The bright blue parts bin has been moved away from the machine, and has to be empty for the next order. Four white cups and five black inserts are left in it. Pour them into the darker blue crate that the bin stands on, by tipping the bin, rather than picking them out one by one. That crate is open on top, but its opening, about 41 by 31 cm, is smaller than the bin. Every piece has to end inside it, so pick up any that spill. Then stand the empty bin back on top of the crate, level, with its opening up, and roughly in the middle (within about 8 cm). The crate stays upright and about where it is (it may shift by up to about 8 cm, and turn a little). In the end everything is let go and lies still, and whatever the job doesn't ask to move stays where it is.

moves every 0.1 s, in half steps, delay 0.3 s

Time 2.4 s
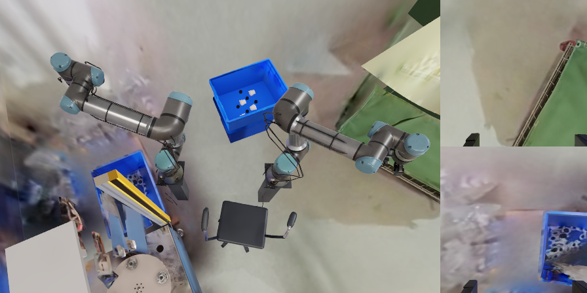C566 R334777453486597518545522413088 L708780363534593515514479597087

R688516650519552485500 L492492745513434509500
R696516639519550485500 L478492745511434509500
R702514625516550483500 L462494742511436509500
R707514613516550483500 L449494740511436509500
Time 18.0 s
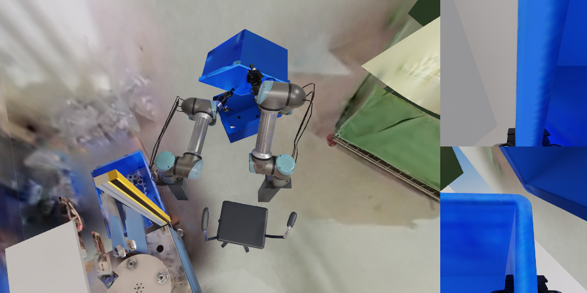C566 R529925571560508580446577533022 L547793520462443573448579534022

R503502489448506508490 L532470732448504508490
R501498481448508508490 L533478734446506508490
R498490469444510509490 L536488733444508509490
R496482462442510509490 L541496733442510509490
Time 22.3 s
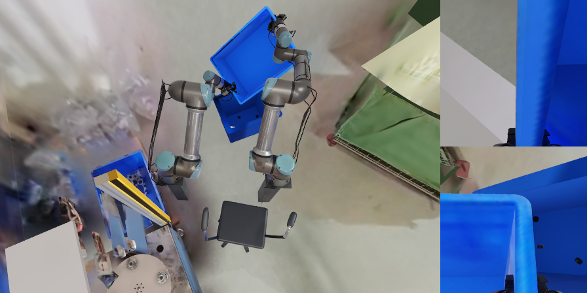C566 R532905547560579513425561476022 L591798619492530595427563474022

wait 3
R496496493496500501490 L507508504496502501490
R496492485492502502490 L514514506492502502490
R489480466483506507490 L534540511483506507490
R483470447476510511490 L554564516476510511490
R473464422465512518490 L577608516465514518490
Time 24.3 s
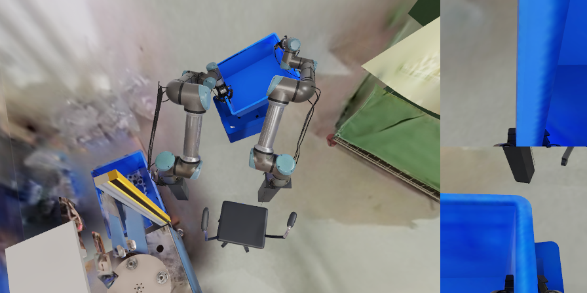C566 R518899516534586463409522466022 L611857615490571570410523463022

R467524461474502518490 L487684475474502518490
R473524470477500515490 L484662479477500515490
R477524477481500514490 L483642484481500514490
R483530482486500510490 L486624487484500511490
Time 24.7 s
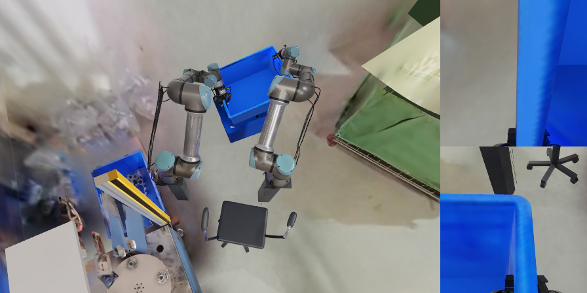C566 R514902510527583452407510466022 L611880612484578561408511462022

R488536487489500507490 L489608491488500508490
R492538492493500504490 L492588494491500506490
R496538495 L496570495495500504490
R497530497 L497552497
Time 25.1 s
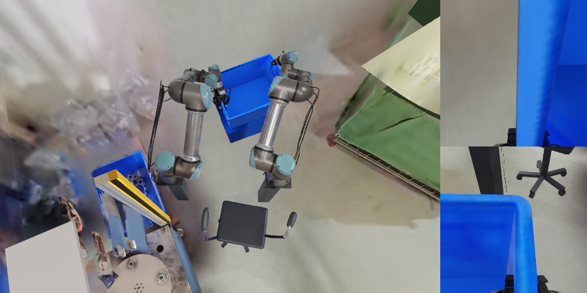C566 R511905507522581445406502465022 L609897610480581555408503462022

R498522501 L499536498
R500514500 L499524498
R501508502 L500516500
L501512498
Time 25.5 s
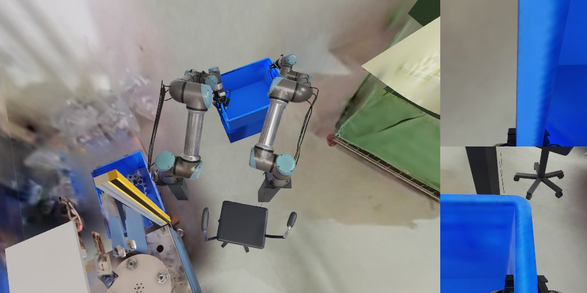C566 R510909506521579443406500465022 L608905609479582552408500462022

L501512498
L501510498
L501510498
L501510498
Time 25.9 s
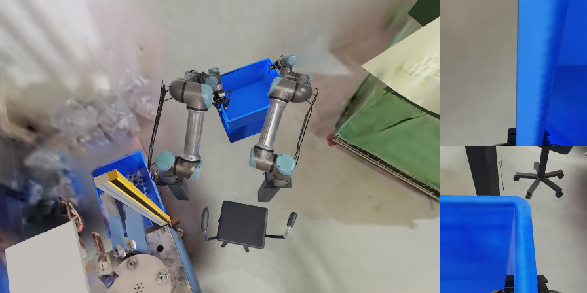C566 R510911506521579443406500465022 L608907610478582553408500462022

L501510498
R500500500500500500540 L501510498498500501540
R500500500500500500540 L501510498498500501540
R499498502500500500540 L501510498498500501540
R499496502500500500540 L501508496498500501540
R496480516502498499530 L504492484498500501532
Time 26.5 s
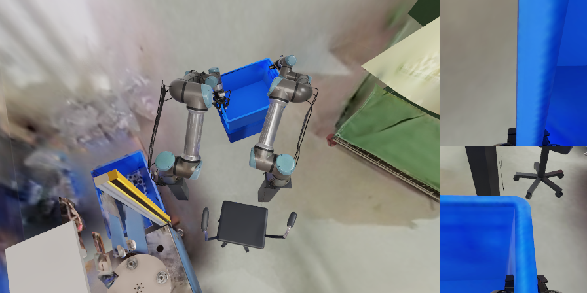C566 R510911506521579443406500465022 L608907610478582553408500462022

R491464527502498499514 L507478473498500501517
R485434550 L516444452
R477406568 L522412438
R475394577 L525398431
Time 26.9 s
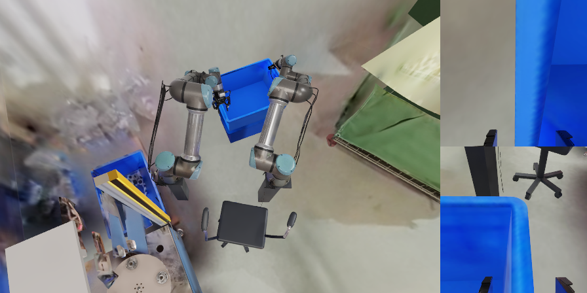C566 R510910506521579442406499465062 L609906609479582553407500462062

R472390578 L526394429
R478408564 L521414440
R483428550 L516434452
R489452534 L510460468
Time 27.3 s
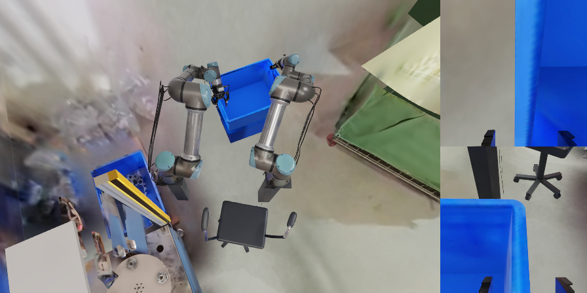C566 R508901513521579443406499465062 L611897603479582552407500462061

R494470522 L505478480
R497482513 L501490489
R498490509 L498496494
R500492506 L499500496
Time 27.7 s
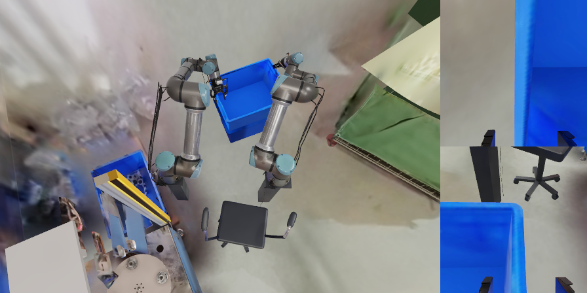C566 R505892519521579443406499465062 L614888597479582552407500462061

R501494504
R501496502
hold
hold
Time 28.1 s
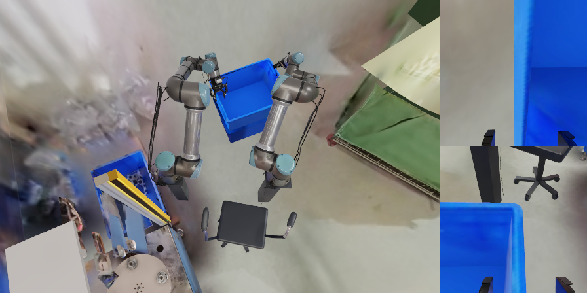C566 R505891520521579443406500465062 L614887596479582552407500462061

hold
hold
hold
hold
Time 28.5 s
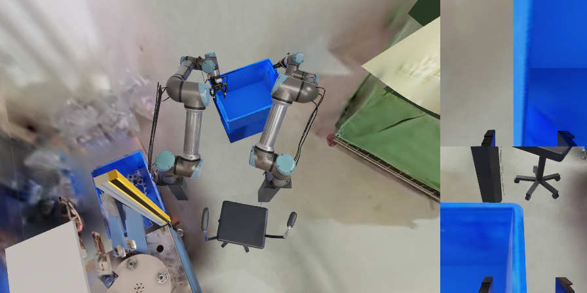C566 R505890521521580444406500465062 L614887596478583552407500462061

hold
hold
hold
hold
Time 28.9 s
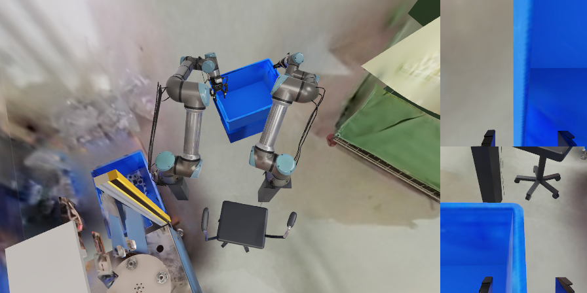C566 R505891520521580444406500465062 L614887596478583552407500462061

hold
hold
hold
hold
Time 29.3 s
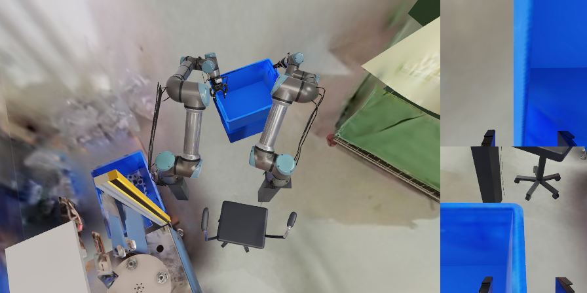C566 R505891520521580443406500465062 L614887596478583552407500462061

hold
hold
hold
hold
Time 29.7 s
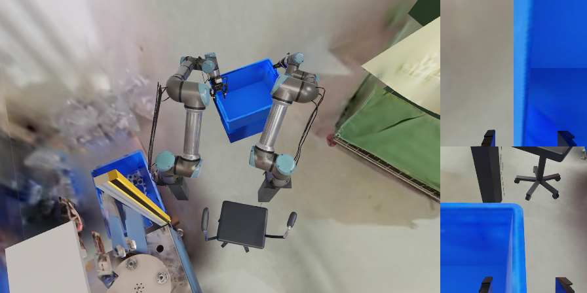C566 R505891520521580443406500465062 L614887596478583552407500462061

done
